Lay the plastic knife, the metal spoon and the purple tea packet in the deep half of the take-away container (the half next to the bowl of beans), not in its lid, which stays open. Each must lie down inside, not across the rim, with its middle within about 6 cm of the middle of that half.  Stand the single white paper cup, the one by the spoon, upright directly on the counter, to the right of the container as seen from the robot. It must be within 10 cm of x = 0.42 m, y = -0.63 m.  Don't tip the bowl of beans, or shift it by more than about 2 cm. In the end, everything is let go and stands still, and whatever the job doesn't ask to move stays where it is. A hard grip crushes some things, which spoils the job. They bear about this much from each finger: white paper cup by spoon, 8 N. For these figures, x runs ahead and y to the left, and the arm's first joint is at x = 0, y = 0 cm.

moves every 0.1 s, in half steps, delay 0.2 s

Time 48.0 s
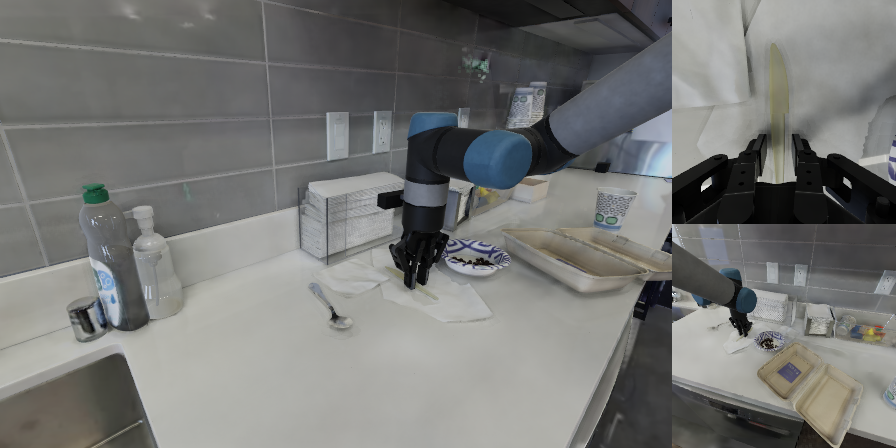C520 R542581388500600500586500551024

R500500500500500500476
R500500500500500500476
R500500500500500500476
hold
R499494498500502500486
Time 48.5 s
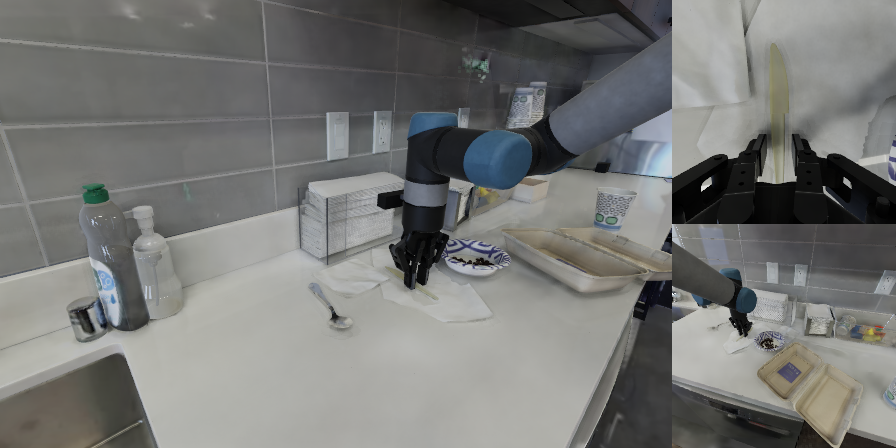C520 R542581388500600500586500551014

R499488498500502500488
R499488498500502500488
R499488498500500500488
R499488498
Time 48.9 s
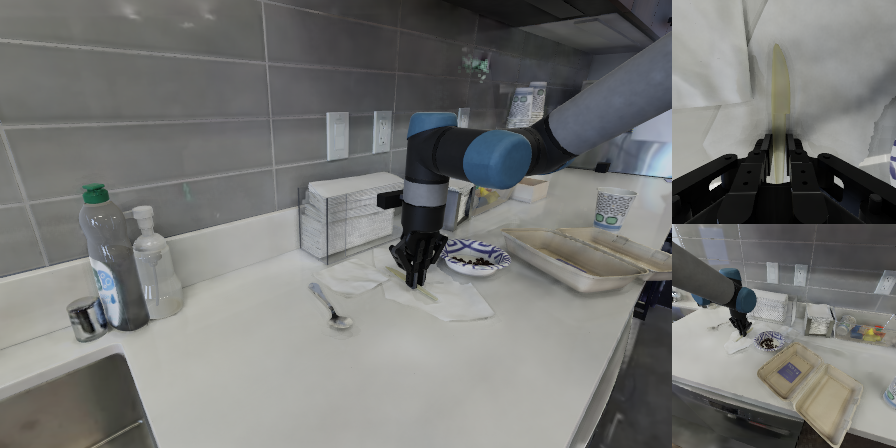C520 R542581387500600500586500551012

R498490501
R498488501
R498488501
R498476501
R499464503
R498454504
R498444504
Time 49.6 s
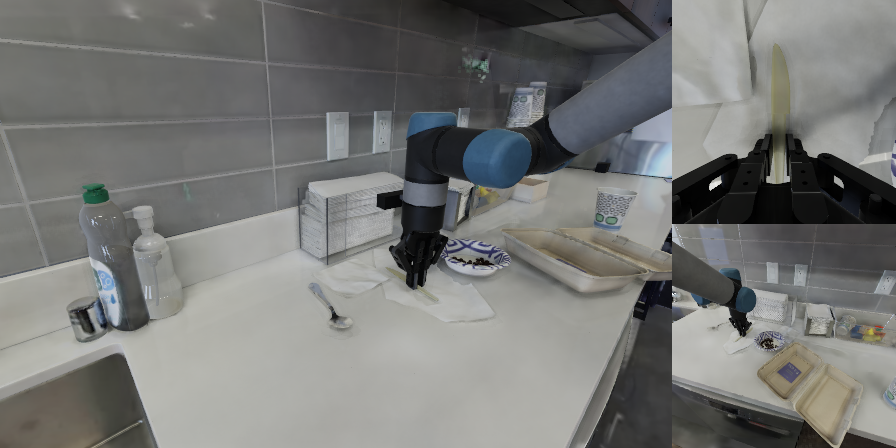C520 R542581387501600499586500551012

R496438505
R497434507
R497434507
R497432507
